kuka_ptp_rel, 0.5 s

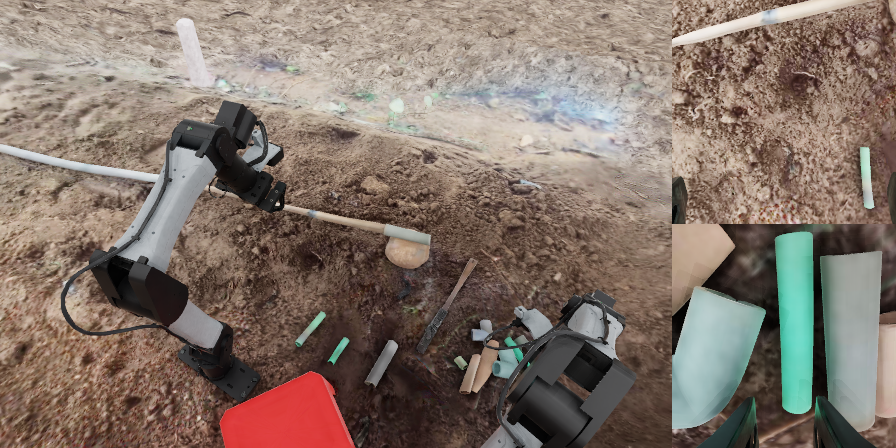R joints -14 116 85 -57 -6 -66, 373 -339 406, 3 10 -99, 79 -61 -4, 30. L joints 13 77 96 -82 5 11, 278 313 670, 45 1 -89, 2 -100 -1, 98. Camera -143 -142 1254, 56 35 -75, 53 -85 0

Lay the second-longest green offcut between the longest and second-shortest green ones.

R: PTP_REL {A1 0.10, A2 2.37, A3 -2.45, A4 3.97, A5 0.49, A6 0.49}
R: GRIP(31.4)
L: GRIP(98.2)
